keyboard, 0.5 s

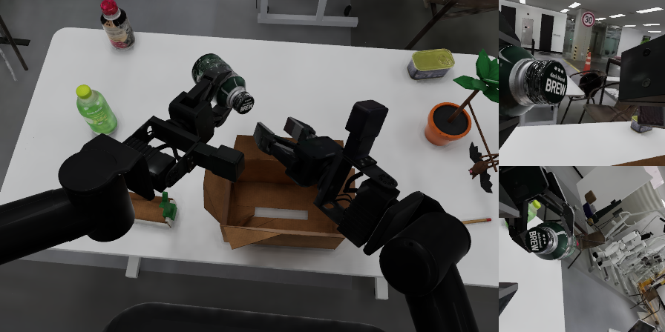R 43 621 335, -61 27 74, 75 51 43, 65. L -44 639 424, 53 25 81, 1 96 -30, 69. Camera 896, 0 92 39, 100 0 0

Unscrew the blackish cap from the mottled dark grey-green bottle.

R> a13 r4 w5 e1 j2 L> x19
